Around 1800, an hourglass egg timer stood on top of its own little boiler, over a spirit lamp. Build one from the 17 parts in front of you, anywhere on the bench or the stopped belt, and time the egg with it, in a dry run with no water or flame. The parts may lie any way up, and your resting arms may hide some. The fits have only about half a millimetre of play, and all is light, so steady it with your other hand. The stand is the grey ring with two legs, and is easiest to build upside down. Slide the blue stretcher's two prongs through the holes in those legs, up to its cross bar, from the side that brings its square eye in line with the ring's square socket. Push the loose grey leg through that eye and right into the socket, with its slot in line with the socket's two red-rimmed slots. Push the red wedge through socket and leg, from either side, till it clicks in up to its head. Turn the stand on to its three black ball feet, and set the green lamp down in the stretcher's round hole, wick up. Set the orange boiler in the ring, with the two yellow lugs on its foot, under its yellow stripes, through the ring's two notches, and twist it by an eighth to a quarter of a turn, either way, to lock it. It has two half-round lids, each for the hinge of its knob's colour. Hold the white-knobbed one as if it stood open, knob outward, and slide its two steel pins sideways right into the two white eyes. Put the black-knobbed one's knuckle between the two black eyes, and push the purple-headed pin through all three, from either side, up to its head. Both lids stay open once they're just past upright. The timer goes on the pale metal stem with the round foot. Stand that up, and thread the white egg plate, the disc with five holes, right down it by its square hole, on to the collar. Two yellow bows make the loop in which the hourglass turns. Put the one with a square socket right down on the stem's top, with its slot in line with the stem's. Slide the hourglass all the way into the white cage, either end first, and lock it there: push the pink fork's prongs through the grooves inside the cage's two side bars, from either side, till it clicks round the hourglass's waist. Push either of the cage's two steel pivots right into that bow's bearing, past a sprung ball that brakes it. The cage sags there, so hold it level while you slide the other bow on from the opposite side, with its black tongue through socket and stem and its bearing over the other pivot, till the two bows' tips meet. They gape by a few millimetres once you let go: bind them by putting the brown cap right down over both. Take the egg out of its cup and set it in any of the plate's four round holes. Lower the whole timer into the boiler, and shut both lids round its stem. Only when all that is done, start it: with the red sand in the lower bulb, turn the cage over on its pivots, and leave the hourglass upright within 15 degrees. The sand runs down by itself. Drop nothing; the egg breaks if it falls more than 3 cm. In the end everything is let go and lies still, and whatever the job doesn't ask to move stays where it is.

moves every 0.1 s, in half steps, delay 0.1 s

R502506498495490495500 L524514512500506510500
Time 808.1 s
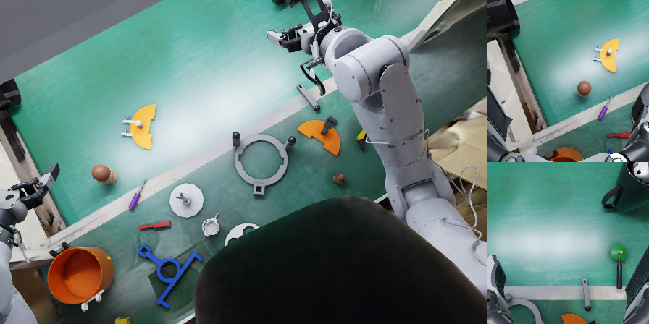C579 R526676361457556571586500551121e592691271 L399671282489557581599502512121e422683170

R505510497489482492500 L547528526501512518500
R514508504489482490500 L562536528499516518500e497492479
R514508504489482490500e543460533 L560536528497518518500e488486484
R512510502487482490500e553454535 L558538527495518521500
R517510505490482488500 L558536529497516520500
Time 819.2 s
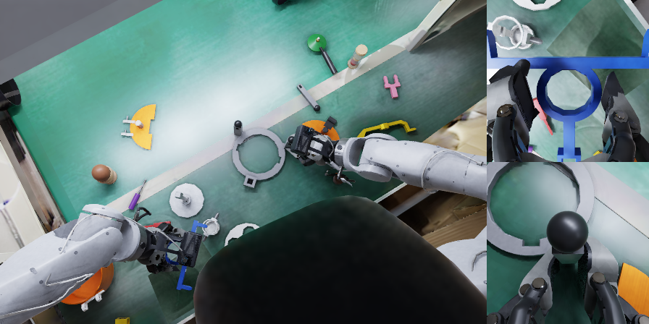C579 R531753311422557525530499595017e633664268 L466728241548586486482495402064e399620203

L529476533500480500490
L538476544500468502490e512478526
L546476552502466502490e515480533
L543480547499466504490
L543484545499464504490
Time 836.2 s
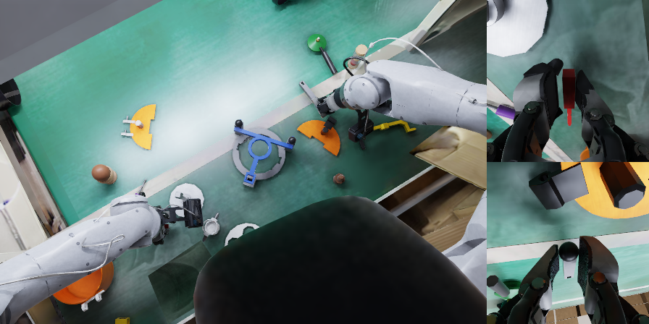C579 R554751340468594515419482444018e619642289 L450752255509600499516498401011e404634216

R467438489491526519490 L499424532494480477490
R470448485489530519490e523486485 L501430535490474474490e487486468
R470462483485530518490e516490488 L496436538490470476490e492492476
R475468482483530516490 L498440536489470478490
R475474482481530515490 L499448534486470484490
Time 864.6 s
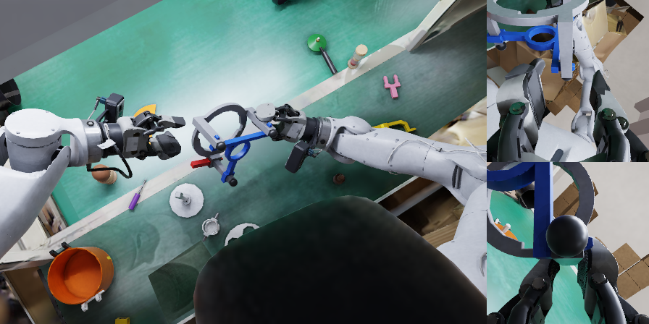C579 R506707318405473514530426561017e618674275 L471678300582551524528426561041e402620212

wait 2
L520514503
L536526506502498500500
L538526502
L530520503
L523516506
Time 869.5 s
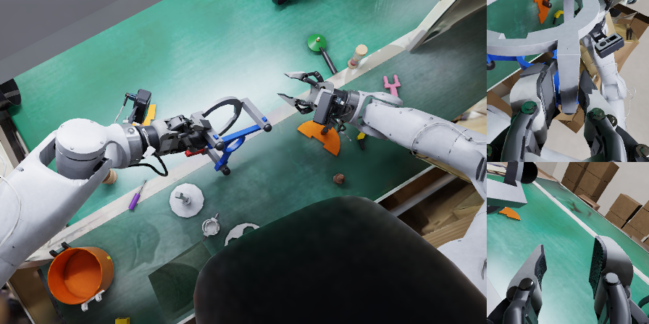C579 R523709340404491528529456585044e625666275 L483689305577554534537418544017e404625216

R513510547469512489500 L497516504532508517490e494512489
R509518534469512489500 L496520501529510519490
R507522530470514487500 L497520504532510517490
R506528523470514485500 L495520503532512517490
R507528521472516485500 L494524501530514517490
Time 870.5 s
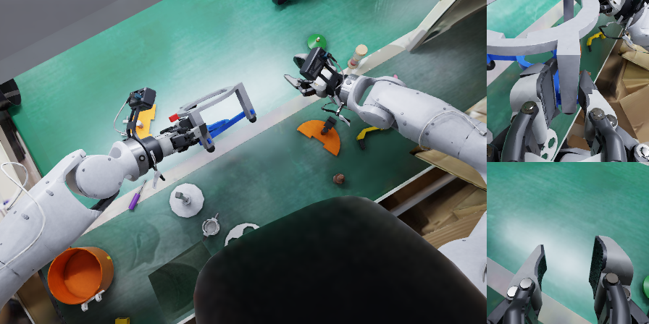C579 R530724356421536550551493586044e628662275 L479699308570549552564425484017e402630213

R541528521483526481500 L487532506532510513490
R552528518482526483500 L489536504532510513490
R560526518484528485500 L491536505532510513490
R563526514486530488500 L494536501532508513490
R563526510485528490500 L494534501530506513490e503536496
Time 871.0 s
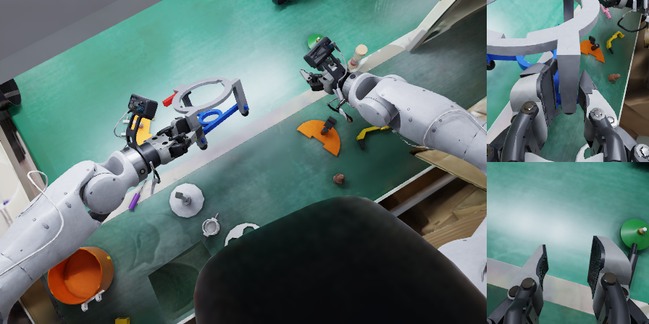C579 R544733361443556560571496571040e630660274 L476706310569540560570443457017e403636213

R542518503489518494500 L498526500519506507490e503530496
R546516503491518494500 L498524502519504507490
R556522503487522494500 L495528505527504510490
R550520502489518494500 L500526500521504507490
R552520504488520496500 L501532496521504507490
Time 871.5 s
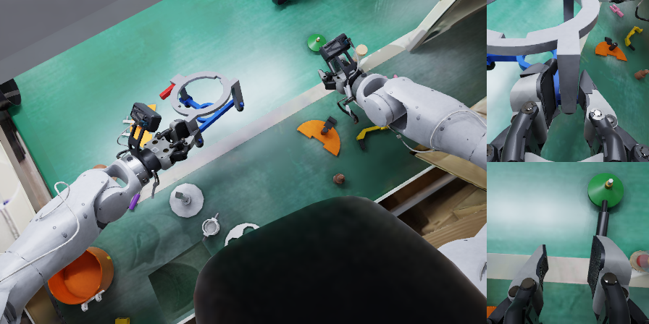C579 R558738362459566563583499555040e631659273 L474712311569532565572461443017e404643213

R562524504486526496500 L500536498527504510490
R554520502489520494500 L501536496519502507490
R524508502496508497500 L503544494523502508490
R504500501 L503554494533502511490
L508570485528500513490e528566502
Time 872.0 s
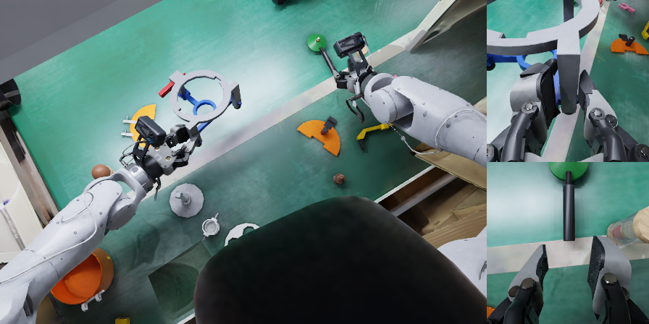C579 R568742363471572563590500543040e632658272 L473720311568522570573481435017e407650215

L511566481523500510490e527564498
L512552486519498505490
L509538491514498504490
L509530495506500501490
L506524499
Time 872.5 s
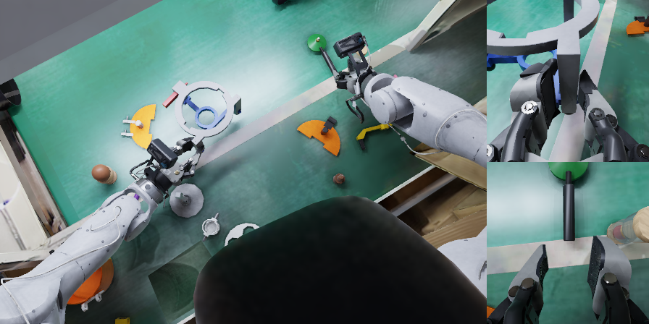C579 R568742363471572563590500543040e632658272 L474734308566514574575498434017e413662215

L507522497
L507518497
L507514497502502500490
L507512497
L507512497
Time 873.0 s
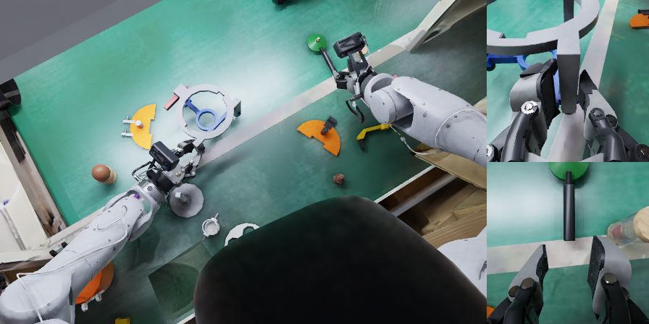C579 R568742363471572563590500543040e632658272 L474738308566514574575498434017e416666216

L507512497
L508512499
L508506499
L507500497
L507498497
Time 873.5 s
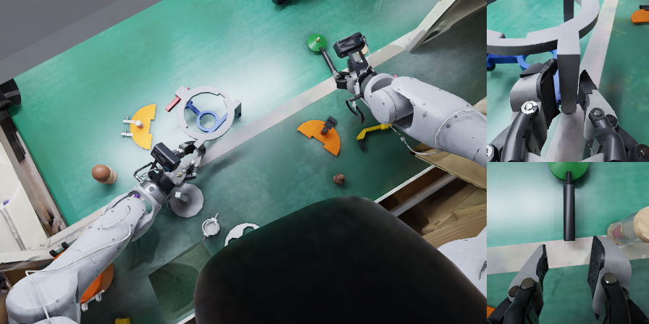C579 R568742363470572563590500543040e632658272 L474741308566514574575498434017e417668217

L506498499
L504498499
L504498499
L504500499
L504500499
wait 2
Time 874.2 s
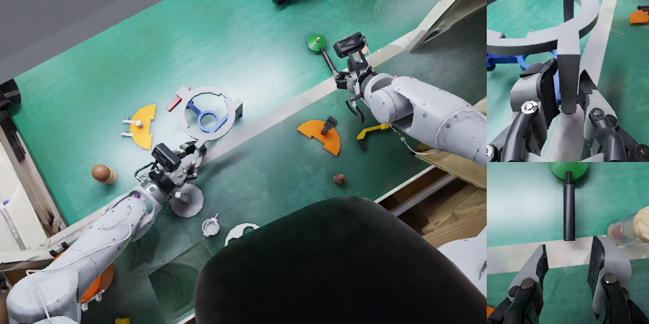C579 R568742363470572563590500543040e632658272 L475741308566514574575499433017e418668217

hold
L500502500504500501490
L500506502
L498512502
L498510502
L500512500
L500512500
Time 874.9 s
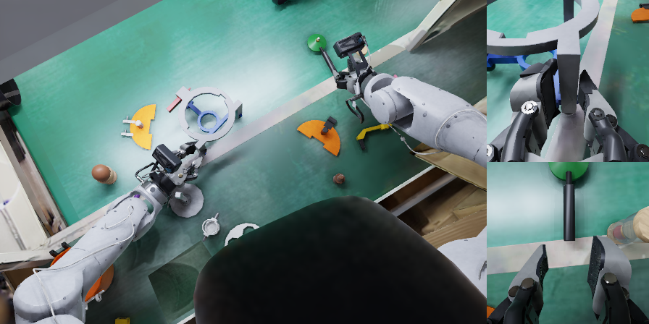C579 R568742363470572563590500543040e632658272 L474743308566513574575500434017e419670218

L500510500
L500506500
hold
hold
hold
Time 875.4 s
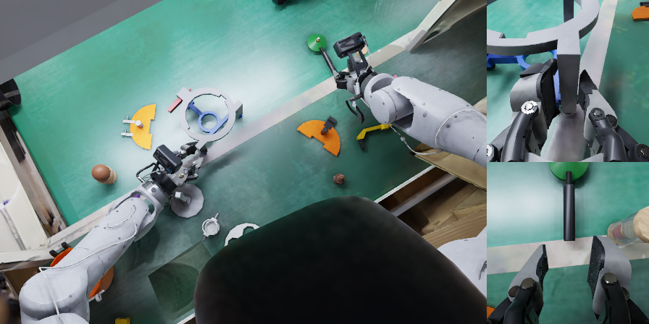C579 R568742363470572563590500543040e632658272 L475744308566512574575500434017e420671218

R496520510
R494536515
R492538513498498502500
R491532509
R494526509
R493524507
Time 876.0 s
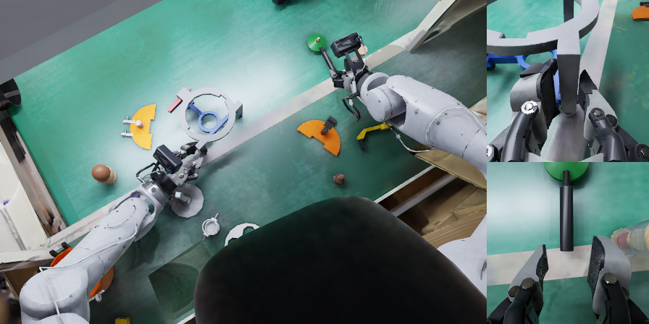C579 R567749366470572562590501543040e629662274 L475744308566512574575500433017e421671218

R493520505
R495516505
R496512501
R496512501
R495514503
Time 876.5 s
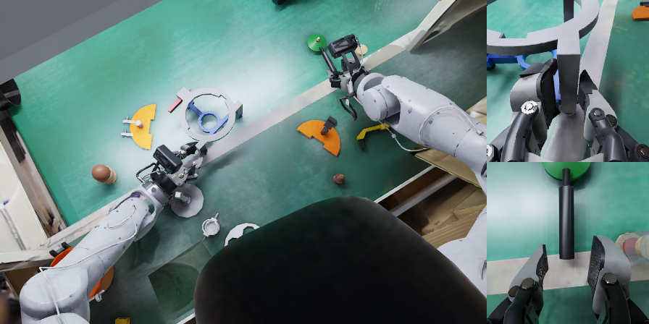C579 R566752368470572562590501543040e626665275 L475744308566512574575500433017e421671218

R495516503
R496510501500500498466
R496504499500500498466
R496502497500500500478
R496502497500498500492
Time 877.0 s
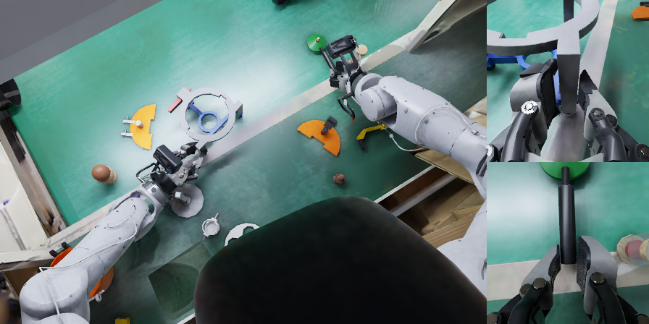C579 R566754368470572563591500542016e625666275 L475744308566512574575500433017e421671218

R496502499500498500492
R498500500500500500492
hold
hold
hold
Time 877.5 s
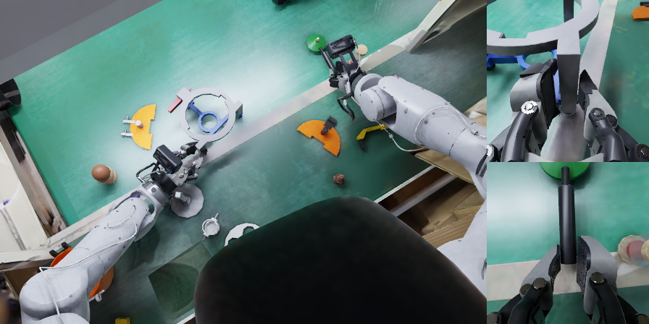C579 R566754368470572563590500543015e625666276 L475744308566512574575500433017e421671218

hold
R492470497498500498490
R486440496
R459416493498498488490
R437412488496500475490
R420410479494498473490
R425418474491498470490
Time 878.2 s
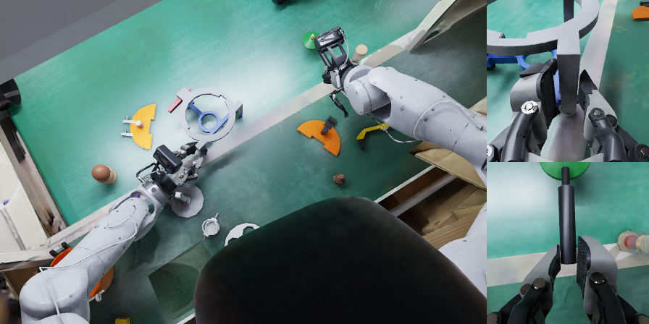C579 R559740364482579558590489542015e624661279 L475744308566512574575500433017e421671218

R449432474487500468490
R460440473487502470490
R478454470487502468490
R485464467485502467490
R495472453483500469490e459476528
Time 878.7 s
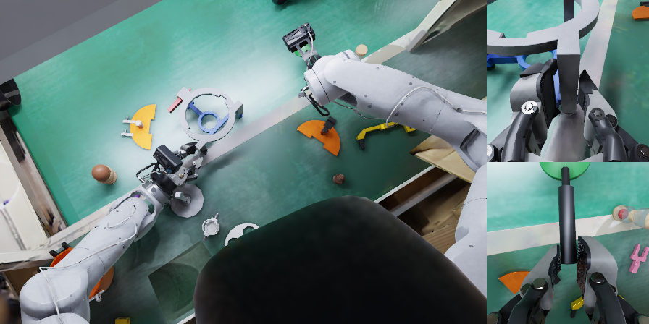C579 R551728354510588546584469543015e613656289 L475744308566512574575500433017e421671218

R501476441482498471490
R500486464490496484490
R494494463495492495490
R497500443492488499490e514474500
R497504427488486498490e516468501
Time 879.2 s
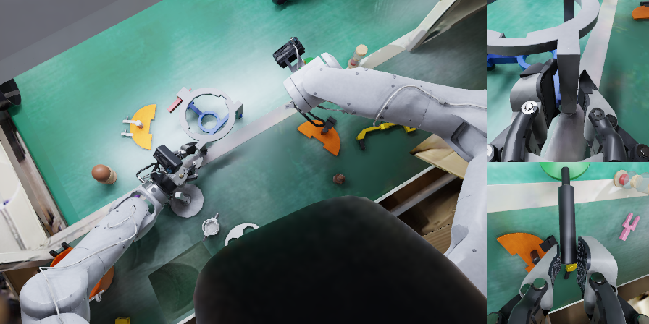C579 R550725341523591535577461551015e608652293 L475744308566512574575500433017e421671218

R502496460494492497490
R492500462499488508490
R480508446501484516490
R481512438499484518490e537496482
R475514441501482522490e540498476
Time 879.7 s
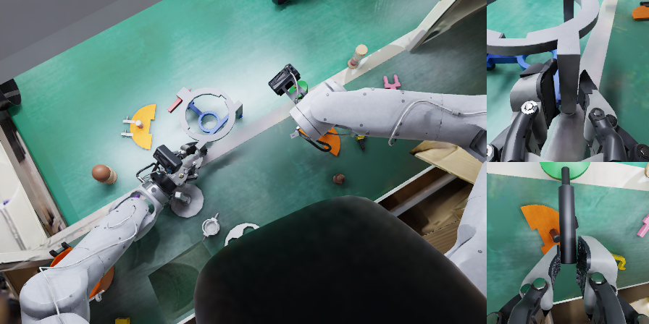C579 R547726327512593534572468562015e613649291 L475744308566512574575500433017e421671218

R470514447506480527490
R484512461503488517490
R482514461503490519490
R462516460507486530490
R480516462501490518490
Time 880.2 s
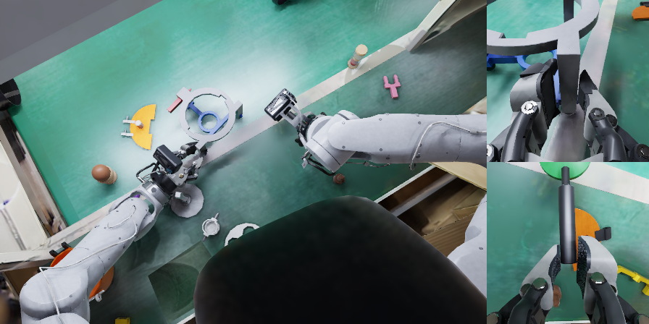C579 R539729317487591539567479571015e621651285 L475744308566512574575500433017e421671218

R479520466501492518490
R459522465507490530490
R477522466503494519490
R479528466503498519490e512532476
R460530469508498528490e508542473
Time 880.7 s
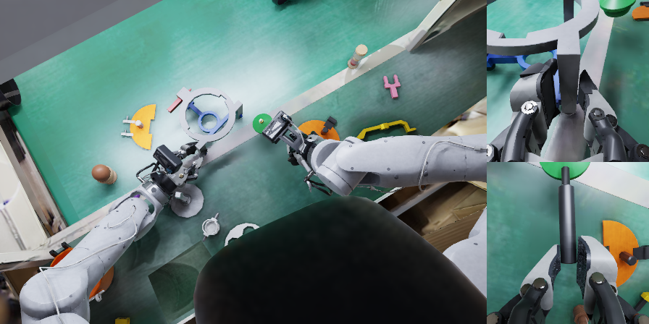C579 R531734308466585541565489576015e626655280 L475744308566512574575500433017e421671218

R469534465503498521490
R468534471503500517490
R461528480505502519490
R462528474501502516490
R473522481502502512490
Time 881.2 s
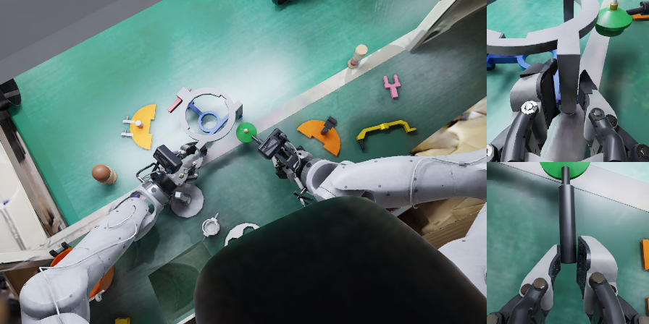C579 R521741301451575545566498575015e625664276 L475744308566512574575500433017e421671218

R474512488501500506490
R477506492
R474498496e486524496
R480496499e489522492
R484498498
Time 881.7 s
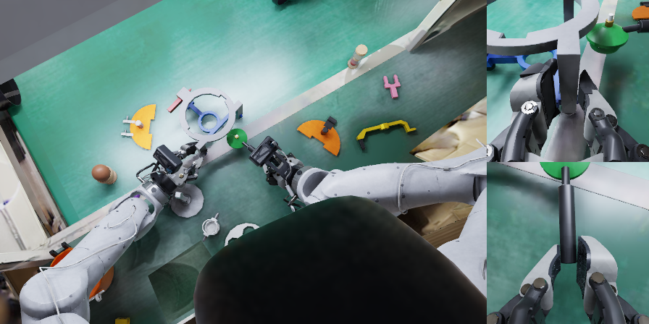C579 R515744298448573545566500576015e621670275 L475744308566512574575500433017e421671218

R484500499
R484498499
R484498499
R489498502
R495498503e501510492
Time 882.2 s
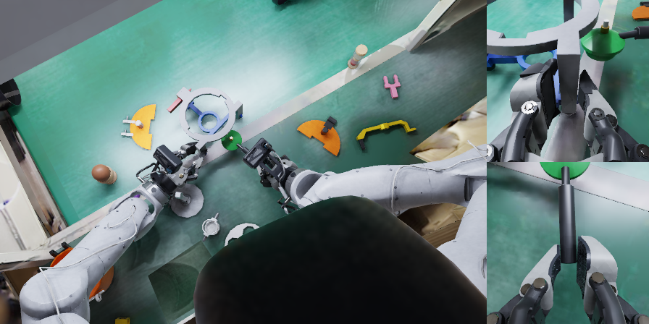C579 R512744297448573545566501575015e619673275 L475744308566512574575500433017e421671218

R499498504e504508490
hold
hold
R499498504
hold
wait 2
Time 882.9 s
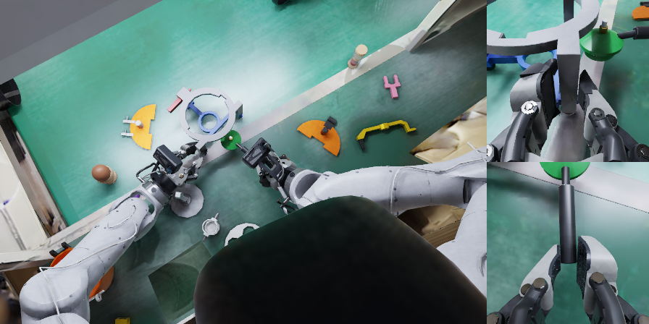C579 R511744298448573545566500575015e618674275 L475744308566512574575500433017e421671218

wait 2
R481500515502504502490
R465500531501508504490
R454498537499506504490
R453496539
R453496541e461522506
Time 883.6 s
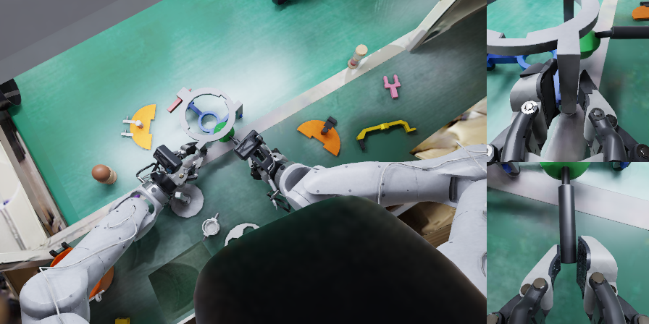C579 R505744303448572547568501573015e613677276 L475744308566512574575500433017e421671218

R458496538e464524500
R472498522
R479504515
R479508517
R481506515
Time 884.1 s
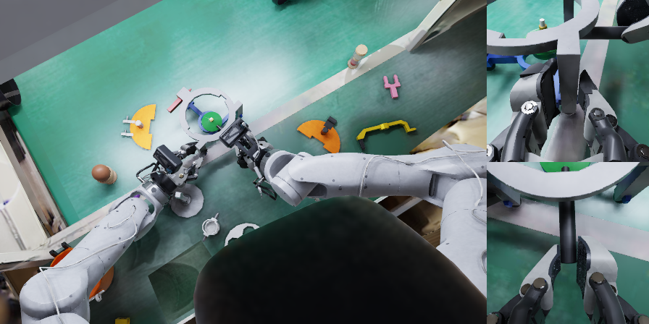C579 R497744310448571547568501573015e607680277 L475744308566512574575500433017e421671218

R491510507
R496514501
R500516500e496516485
R500516498e497518483
R501518496
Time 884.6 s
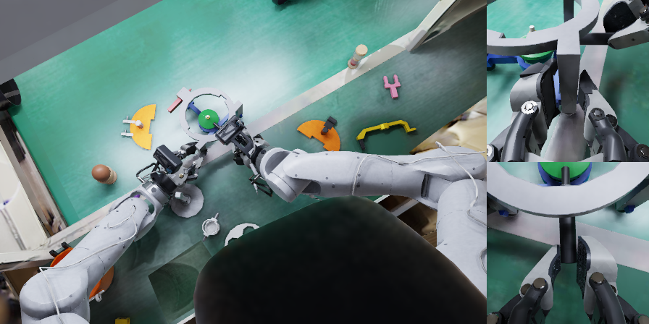C579 R495747312448571547568501573015e604682276 L475744308566512574575500433017e421671218

R500518498
R500512500
R500506500
hold
hold
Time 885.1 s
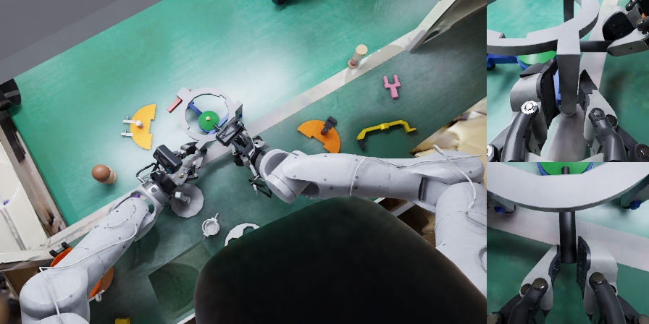C579 R495749312448571547568502573015e604684275 L475744308566512574575500434017e421671218

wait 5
R502502498500500498525 L500500500500502500524
R502502498500500498525 L500500500500502500524
R500504498500500500519 L500498500502500498518
L500496502
L500496502
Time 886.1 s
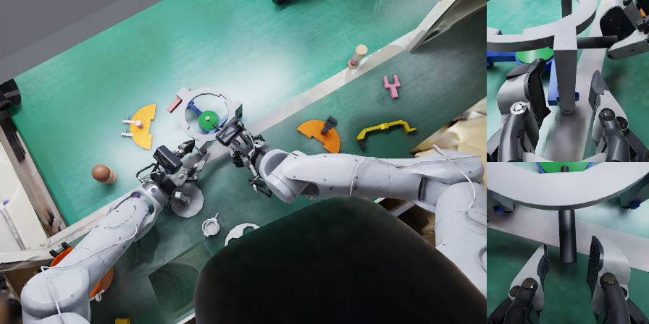C579 R495749312448571548569501573039e604684275 L475745308566512574574500433039e421671218

L500496502
L500496502
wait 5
R514478488 L481496479
R526458476 L460492459
R513444470508492499500 L443486467491488505500
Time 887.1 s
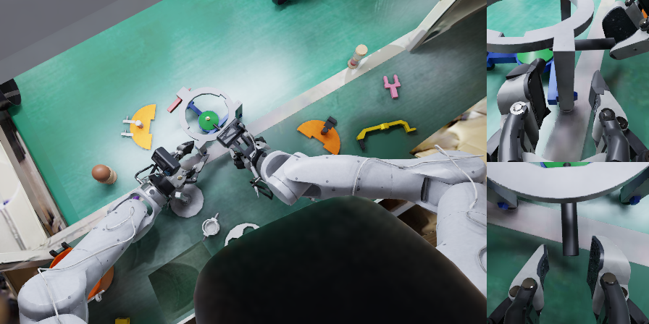C579 R497747310448571547569502573039e605683275 L473743306567511574574500433039e419670217

R493440467516486499500 L441476487483478505500
R490458476512490500500e507500497 L466474497488484500500
R477464480512488500500e494506497 L473474506490484500500
R463460478516484499500 L468476511485480504500
R455458475516482501500 L468472511486480502500
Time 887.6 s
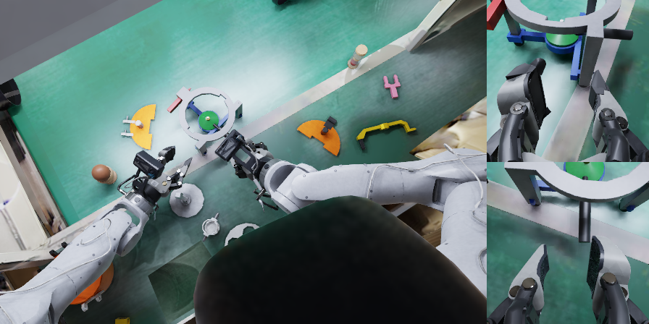C579 R495736303444567550561492579039e607682275 L462739303554523581583495445039e409661209

R454456487511490506500 L470472511488480502500e476476470
R448450496511494510500e472518496 L468474509486478502500e479478468
R448448498510494512500e471522491 L468472509488480502500
R467468507509506518500 L464470509483476503500
R483482520510516524500 L458466512481470505500
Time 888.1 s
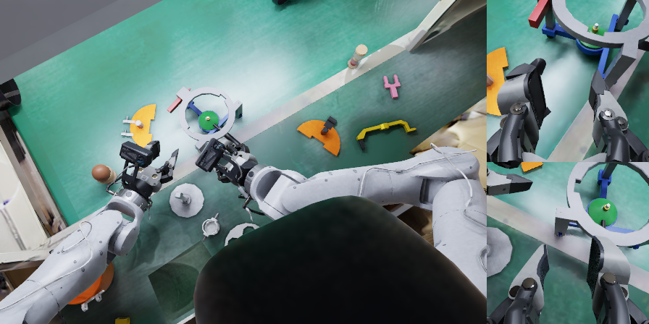C579 R483724301436556552556487582039e602684275 L453734306537535586593492463039e403654202

R505506517517518523500 L458460512481470503500
R522520514523516520500e517546428 L458460510481468503500
R539538508526512516500e532542416 L456462507483468505500
R549548508526510514500 L461464504483468503500
R554552519522504514500 L463470502485470504500
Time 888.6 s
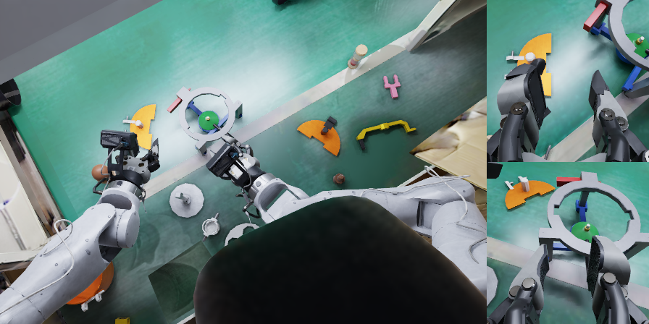C579 R485725305434530569568485571039e604692262 L441726309509552585600493494039e400647199

R556554533516500513500 L470472499488474502500
R555546539513500510500e525506457 L476480496489480502500e499500496
R550542544505498509500e519504469 L476482496491480503500e501504496
R544540554498498512500 L473486492491476503500
R545536562498498512500 L477486490492478501500
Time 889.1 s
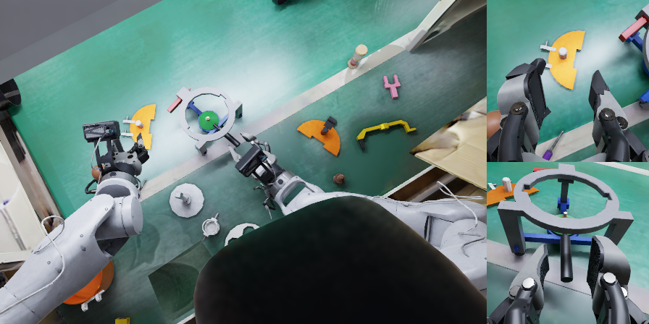C579 R496735312430513570569487572039e610694253 L432720308488561579598497517039e400646199

R541532563494496511500 L481486489492478501500
R538530567490496513500 L476486486491476503500
R535524570490496513500 L480488485494478501500
R523514546495500505500 L473486478494472501500
R511504522 L467488468491466503500
